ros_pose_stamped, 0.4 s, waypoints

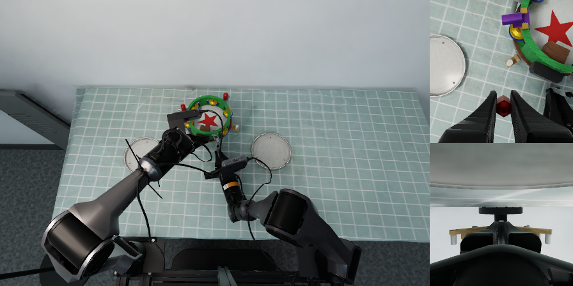R 336 43 35, 92 31 -25, -32 95 0, 8. L 322 154 154, 37 9 -92, 22 -97 0, 15. Camera 36 50 851, 39 1 -92, 2 -100 0
right_pose: {position: {x: 0.3361, y: 0.0429, z: 0.0352}, orientation: {x: -0.128, y: 0.780, z: 0.101, w: 0.604}}
right_gripper: {position: 0.0084}
left_pose: {position: {x: 0.3222, y: 0.1544, z: 0.1541}, orientation: {x: -0.975, y: -0.111, z: -0.193, w: 0.022}}
left_gripper: {position: 0.0147}

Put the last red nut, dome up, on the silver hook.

right_pose: {position: {x: 0.3360, y: 0.0429, z: 0.0353}, orientation: {x: -0.128, y: 0.780, z: 0.101, w: 0.604}}
right_gripper: {position: 0.0000}
left_pose: {position: {x: 0.3360, y: 0.0627, z: 0.1789}, orientation: {x: -0.980, y: -0.052, z: -0.191, w: 0.014}}
left_gripper: {position: 0.0000}
